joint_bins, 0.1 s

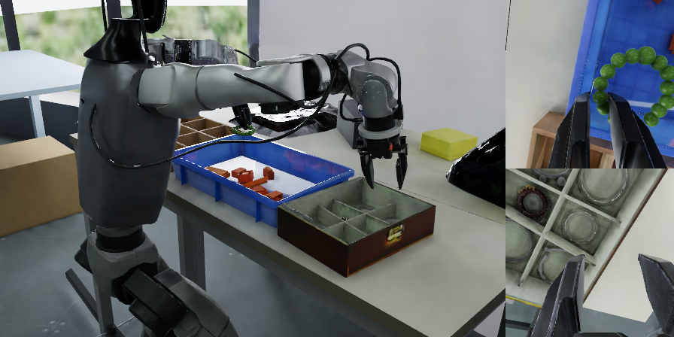R joints -79 -93 71 11 37 62 57, 269 -365 127, 22 -6 -97, 44 -88 16, 39. L joints -87 54 -72 15 -30 48 -60, 358 113 101, 18 -29 -94, -96 -27 -10, 12. Camera -386 -800 454, 59 71 -37, 77 -64 0

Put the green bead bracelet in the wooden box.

128 128 128 128 128 128 128 125 132 136 128 139 130 116 126 0
